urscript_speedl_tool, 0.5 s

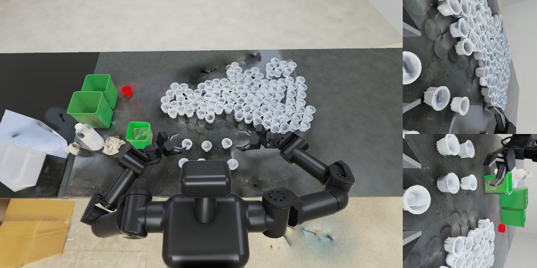R 182 1082 521, -87 42 24, 26 0 96, 81. L -125 1087 514, 75 42 51, 57 -1 -82, 81. Camera 1195, -1 89 46, 100 2 0

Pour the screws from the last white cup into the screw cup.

speedl(in_tool([0.000, 0.000, 0.000, 0.00, 0.00, 0.00]), a=5) # right
rq_move(58) # right
speedl(in_tool([-0.007, -0.001, -0.034, 0.00, 0.00, 0.00]), a=5) # left
rq_move(58) # left
